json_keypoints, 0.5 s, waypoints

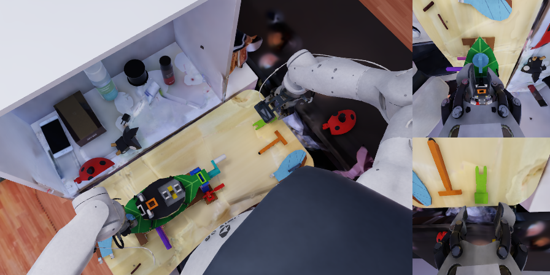R 361 -414 40, 0 23 -97, 100 -5 -1, 61. L 316 193 153, 1 -2 -100, 100 -5 1, 25. Camera 131 39 1150, 25 -17 -95, -57 -82 0
{"right": {"points": [360.8, -441.1, 156.7, 320.5, -411.5, 40.3, 401.6, -415.5, 39.5]}, "left": {"points": [315.3, 194.9, 273.2, 338.6, 191.9, 153.4, 293.9, 194.1, 153.0]}}

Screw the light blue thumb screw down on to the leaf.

{"right": {"points": [360.9, -441.2, 156.8, 320.1, -411.6, 40.4, 401.9, -415.7, 39.5]}, "left": {"points": [314.3, 195.2, 256.7, 337.4, 192.3, 136.8, 292.0, 194.5, 136.7]}}
